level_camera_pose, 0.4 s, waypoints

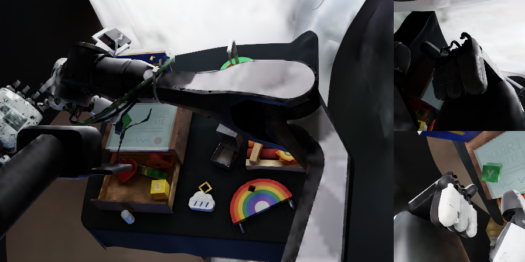R -315 578 481, 23 97 5, 83 -16 -53, 43, tips 12 101 76, 12 33 81, 17 73 10, 36 72 1, 51 71 -11. L -498 583 492, 7 92 38, 59 -35 73, 16, tips 39 -92 71, 37 -48 74, 22 -73 14, 35 -72 0, 48 -70 -14. Camera 724, -18 80 57, 98 22 0
R421644370523597505583484447043t500500500i500500500m500500500r500500500l500500500 L375646373507592538559465573016t500500500i500500500m500500500r500500500l500500500

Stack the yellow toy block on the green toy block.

R436653350517599501596484478041t500499500i500501500 L375646373508592538559465573022t500501500
